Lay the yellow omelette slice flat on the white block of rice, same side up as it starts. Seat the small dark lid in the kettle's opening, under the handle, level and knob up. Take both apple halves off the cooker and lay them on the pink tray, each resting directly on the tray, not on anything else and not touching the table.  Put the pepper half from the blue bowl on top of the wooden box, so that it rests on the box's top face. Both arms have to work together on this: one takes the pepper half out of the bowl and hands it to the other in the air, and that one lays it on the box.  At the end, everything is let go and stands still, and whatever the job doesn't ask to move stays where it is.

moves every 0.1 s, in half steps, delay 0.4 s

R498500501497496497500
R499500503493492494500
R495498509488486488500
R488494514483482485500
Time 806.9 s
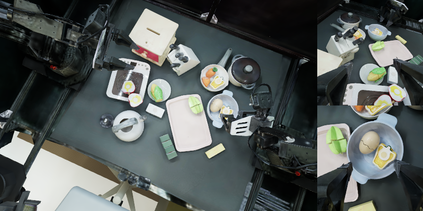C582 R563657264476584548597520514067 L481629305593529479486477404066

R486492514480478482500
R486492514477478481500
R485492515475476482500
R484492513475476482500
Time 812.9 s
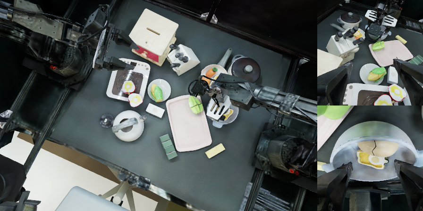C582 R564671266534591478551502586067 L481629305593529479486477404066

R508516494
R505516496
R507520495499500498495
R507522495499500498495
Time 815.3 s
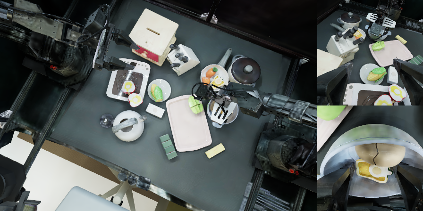C582 R565677266522597486550501587058 L481629305593529479486477404066

R503506497
R504504498
R503504497
R503504497
R503504497500502500495
R503504497500502500495
R501504497500502500494
R502504499498502501495
R501504497498502501495
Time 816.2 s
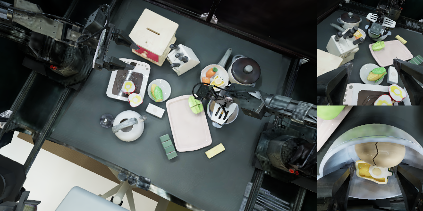C582 R565678266520597487550501587058 L481629305593529479486477404066

R503504497500502500507
R501502497
R501504497
R504504498
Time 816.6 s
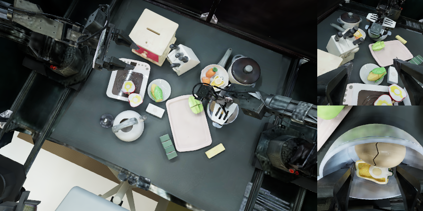C582 R565678266520597487550501587056 L481629305593529479486477404066

R504504498
hold
R501504497
R501504497
R503504497
R498486501
R493466505
R490446506502500504500
R482432510504500509500
R482438510511496521500
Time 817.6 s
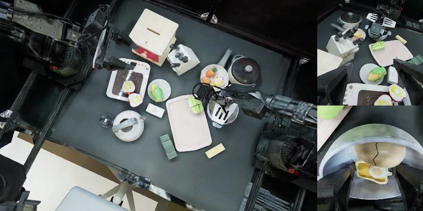C582 R565678266520597487550501587056 L481629305593529479486477404066

R485448511516494534500
R489456509521492539500
R492462508523492540500
R492462506524492538500
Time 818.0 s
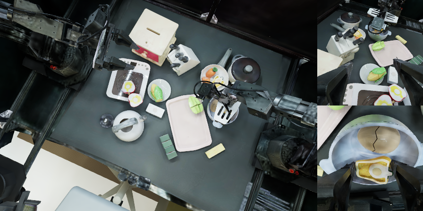C582 R565670266518598488549502587056 L481629305593529479486477404066

R490464506524490538500
R484466504524488538500
R481468506526488537500
R475470502525486535500
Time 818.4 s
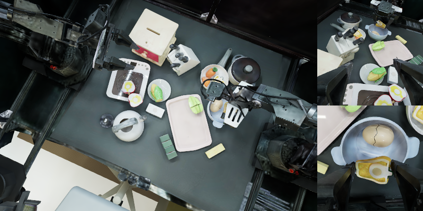C582 R563662266496600501543501590056 L481629305593529479486477404066

R468470500525484533500
R462472498526482530500
R457472496526480530500
R452472494526478530500
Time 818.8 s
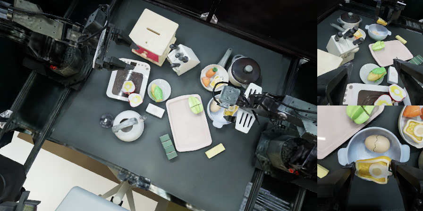C582 R560655267473595515535495594056 L481629305593529479486477404066

R453472496526480530500
R450470495528480530500
R448468496529480529500
R448468494529480529500 L508496488496504500500
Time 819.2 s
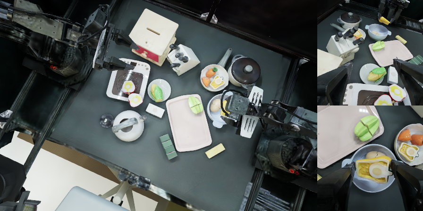C582 R554650266454585525525485596056 L481629305593529479486477404066

R448468494529482529500 L517494478491506499500
R448468494529484527500 L532486456483514496500
R448466494530484524500 L542478439478518494500
R462478496520490518500 L533480449482516494500
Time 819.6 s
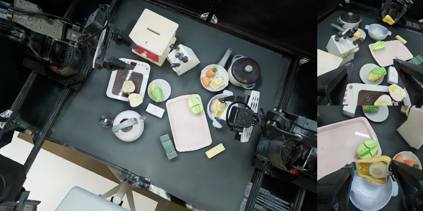C582 R546644265436570532515471594056 L482629305593529479486476404066

R462480496520492516500 L533480445481516495500
R456478494524490516500 L539478438476520495500
R461480495519492514500 L533478443479518496500
R459476495520494516500 L534478440479520496500
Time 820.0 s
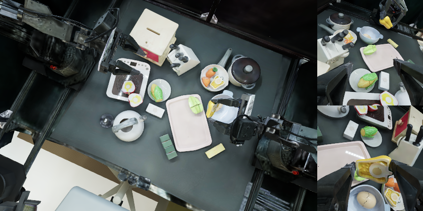C582 R538638264423553536511455589056 L487628298592526471480467408066

R455474497527492519500 L540476434474520496500
R462478496521494515500 L530478446480518493500
R456476494524494516500 L528482447479518496500
R455474495526496515500 L529482451480518498500
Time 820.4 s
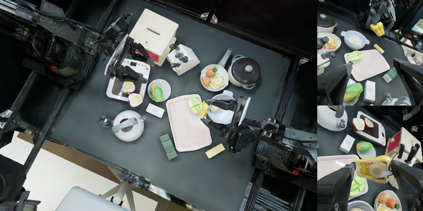C582 R532634263417541537509444582056 L494626290589520460472455415066

R459474495521498515500 L525482457483514496500
R461474499519500514500 L519486468490508496500
R462476503519502514500 L513488475494506496500
R464480502518502512500 L510490478497506497500
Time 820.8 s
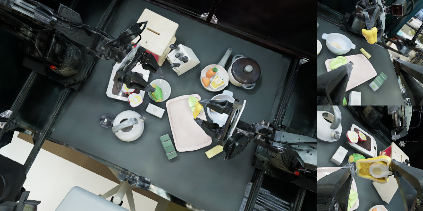C582 R526630262412527539511432572056 L501624281585513449464445425066

R469480504515502511500 L510492483
R477486503508500508500 L505492485
R480492504502500506500 L499490487
R482494508 L496488491
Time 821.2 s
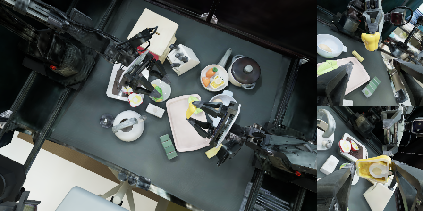C582 R520626261410516541515423563056 L505624277583510445460440430066

R480494508502502504500 L495490493
R480494510 L494490492
R482496510502502504500 L497490493
R482494510 L495490493
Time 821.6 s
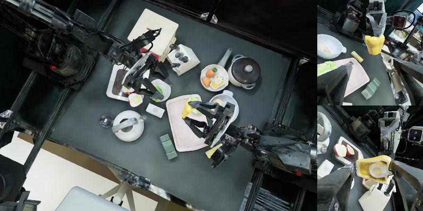C582 R517625261410512542517420558056 L506624276582510444460440431066

R486496508 L495490493
R490494506 L495490493
R492492506 L496488491
R493494505 L497488493
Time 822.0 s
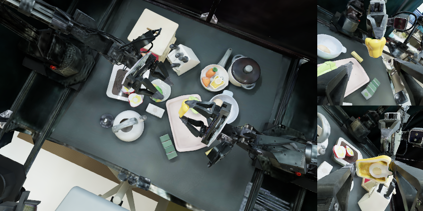C582 R515625262410511542517420557056 L506624276582510444460440431066

R493494505 L495490493
R493494505 L495490493
R493494505 L495490493
R493492505 L494490492
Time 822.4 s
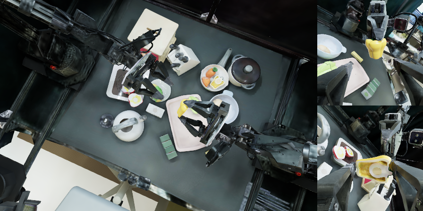C582 R514625262410511542517420557056 L506624276582509444460440431066

R493494505 L495492493
R493494505 L495490493
R494492507 L495490493
R493494505 L494492492
R493492505 L494490492
R493494505 L495488493
R494494507 L495490493
R493492505 L495490493
R493494505 L494490492
R494494507 L494492492
R494494507 L495490493
R493494505 L494490492
R494494507 L494490492
R493494505 L495490493
R493492505 L495490493
R494494507 L494490492
R496496506 L495490493
R495494504 L495492493
R495494504 L495492493
R497496503 L506490482
R498494505 L514488472
R497496503 L524488460
R497496503 L530488453
R497496503 L521488463
R498496505 L518490471
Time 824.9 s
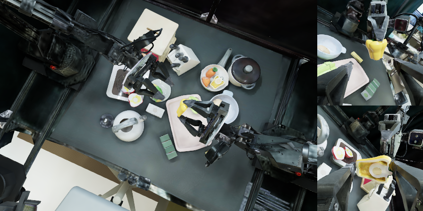C582 R514625262410510542518420557056 L507624275582509444460439431066

R498498505 L520490474
R497498503 L513490479
R497498503 L511492480
R497496503 L511488480
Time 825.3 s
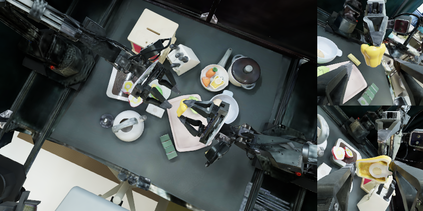C582 R514625262410510542518420557056 L512624269582509444460439431066

R497496503 L511488480
R497496503 L508486482
R497496503 L506488484
R497496503 L506486482
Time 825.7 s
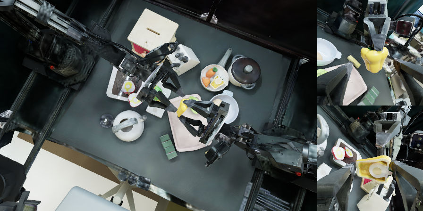C582 R514625262410510542518420557056 L516624267582510444460439431066

R495498504 L508488482
R497496503 L504488483
R497496503 L500486485
R498496505 L495486489
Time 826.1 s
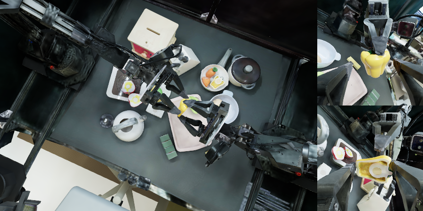C582 R514625262410510542518420557056 L518625265582510444460439431066

R496496506 L494486490
R497498503 L494484492
R497496503 L494486492
R498496505 L494484492
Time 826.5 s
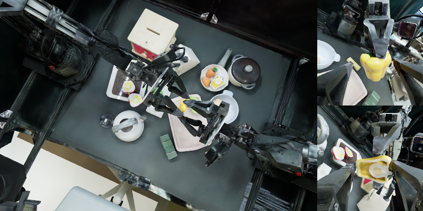C582 R514625262410510542518420557056 L520625264582510444461439431066

R497498503 L494486492
R497496503 L494484492
R498496505 L494484492
R497496503 L494484492
R497496503 L494484492
R497496503 L494486490
R497496503 L494484492
R498496505 L494486492
R497498503 L494484490
R497496503 L494484492
R497496503 L494484492
R497496503 L494486492
R496496506 L494484492
R497496503 L494484492
R497496503 L494486490
R498496505 L494486490
R497498503 L494484492
R497498503 L494486492
L494484492
L489478489
R497498503 L487468490
L490466491
L490466491500502494500
L490470491498502494500
L490470491497502493500
L492470490497502493500
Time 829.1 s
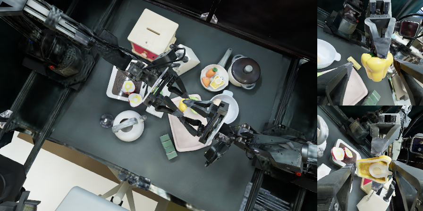C582 R513625263410510542518420557056 L520625264582511444461439431066

L490472491500502494500
L490470491499504492500
L491472493500504494500
L492472492500502494500
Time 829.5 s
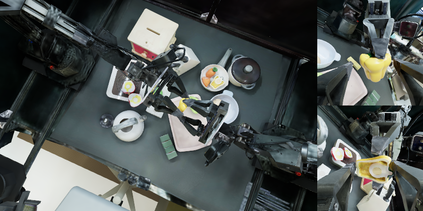C582 R513625263410510543518420557056 L520625264582511445461439431066

L493472494500502494500
L493470494499502492500
L492472492499502492500
L493472494499502492500
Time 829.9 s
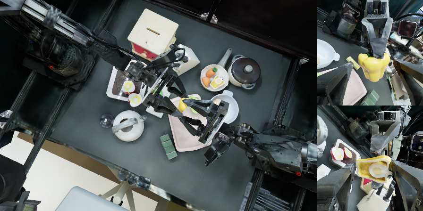C582 R513625263410510543519420557056 L519625264582511444461439431066

L491472493499502492500
L491474493500502494500
L491474493500504494500
L491472493500504494500
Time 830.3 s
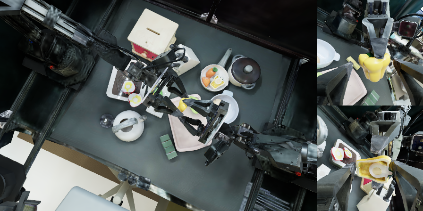C582 R513625263410510543519420557056 L519625264582511444461439431066

L491472493499502492500
L494472496499502492500
L493472494499502492500
L491474495500502494500
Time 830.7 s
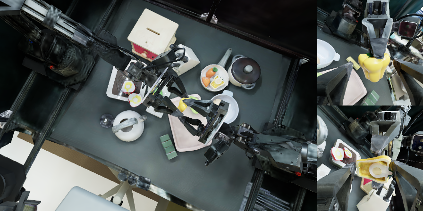C582 R513625263410510543519420557056 L519625264582511444461439431066

L493476494500502494500
L493476494500502494500
L493474494500502494500
L493476494500502494500
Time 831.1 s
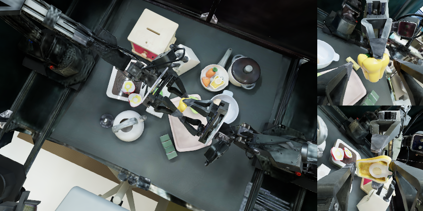C582 R513625263410510543519420557056 L519624264582511444461439431066

L493476494500502494495
L492472492500502494495
L493474494500502494494
L494474496500502494494
L493472494499502492494
L493472494500502494494
L492472492500502494494
L493472494500502494494
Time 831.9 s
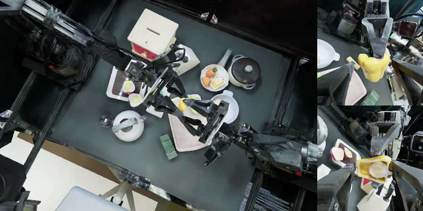C582 R513625263410510543519420557056 L519625264582511444461439431059

L493472494499502492494
L491470495499502492494
L493470494499502492494
L493472494499502492494
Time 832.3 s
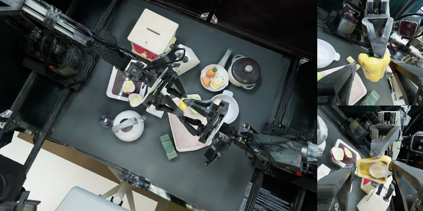C582 R513625263410510543519420557056 L519625264582511444461439431051

L493474494500502494495
L493474494500502494495
L491474495500502494507
L491474495500502494500
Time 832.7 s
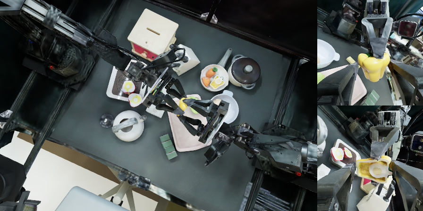C582 R513625263410510543519420557056 L519625264582511444461439431045

L493472494500502494500
L493470494499502492500
L493472494499502492500
L491474495500502494500
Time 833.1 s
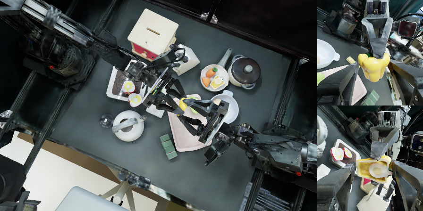C582 R513625263410510543519420557056 L519625264582511444461439431044

L491474495500502494500
L491472495499502492500
L493472494499502492500
L493472494499502492500
L493474494500502494500
L493474494500502494500
L491474495499502492500
L491474495500502494500
L491474493500502494500
L493474494500502494500
L492472492499502492500
L491474495500502494500
L493472494500502494500
R499502498500500500514 L491474495500502494500
R500500500501500502510 L491472495499502492500
R500502500500500500507 L491474495498502494500
L493472494497502493500
L491476495500502494500
L493474494500502494500
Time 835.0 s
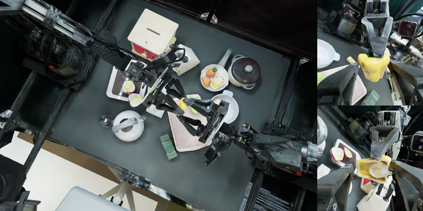C582 R513625263410509543519420557062 L519624264582511444461439431044

L491476495500502494500
L491476495500502494500
R518498492 L493474494500502494500
R533500486 L493474494500502494500
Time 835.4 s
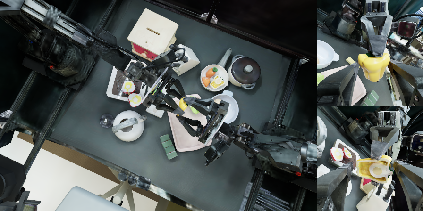C582 R513624263410509543519420557065 L519624263582511444461439431044

R556502472493496494495 L481474506498502494500
R566510462488492488495 L468472518500502494500
R553508471489492489494 L466476518
R550526468486490482494 L470482536502492504500
R554544464483490475494 L470488554503482512500
R546540474484494478494 L475490549505482511500
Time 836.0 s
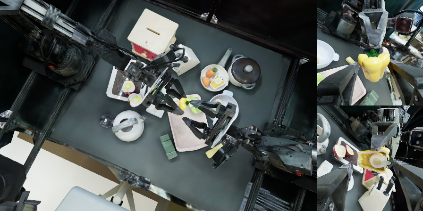C582 R519625260410512542517421559063 L518624264582511444460439431044

R546542474484492478494 L475494554504480516500
R552548470482492473494 L472498564504476520500
R545540477486494478494 L476496558502478516500
R546542474484494476494 L476496562502478516500
